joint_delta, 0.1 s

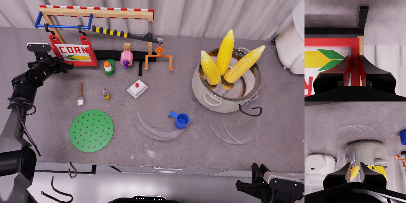R joints -26 32 -35 23 49 -27, 199 -326 172, 81 -10 -58, 12 99 0, 16. L joints 11 124 -106 -21 26 25, 607 380 105, 80 0 -60, 0 100 0, 14. Camera 139 0 772, 40 -1 -91, 3 -100 2

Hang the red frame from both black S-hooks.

L498498529442447558486
